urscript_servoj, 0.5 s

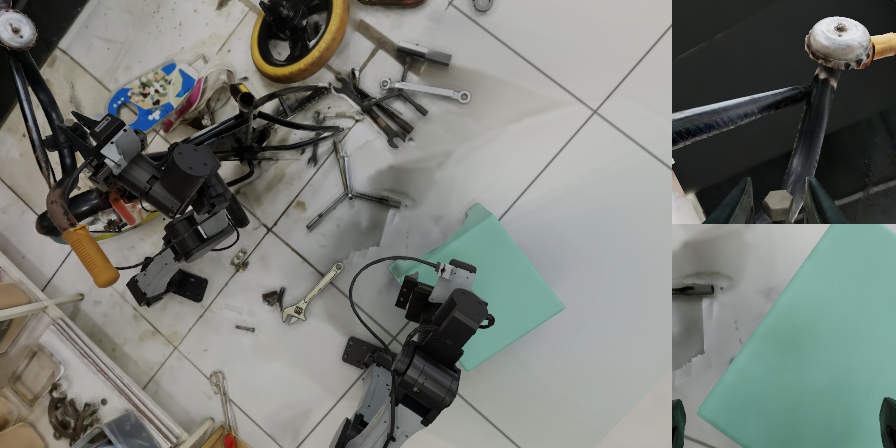R joints -12 78 98 -85 -5 -12, 274 -352 294, 44 0 -90, 3 -100 1, 98. L joints 145 28 146 -60 65 -31, 341 260 545, 34 87 35, 90 -19 -40, 26. Camera 365 -247 1096, -6 15 -99, 32 -93 -16
servoj([-0.2042, 1.3593, 1.7127, -1.4824, -0.0940, -0.2135]) # right
rq_move(0) # right
servoj([2.5332, 0.4849, 2.5564, -1.0502, 1.1431, -0.5337]) # left
rq_move(188) # left

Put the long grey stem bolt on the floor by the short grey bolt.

servoj([2.5332, 0.4852, 2.5573, -1.0504, 1.1431, -0.5327]) # left
rq_move(243) # left
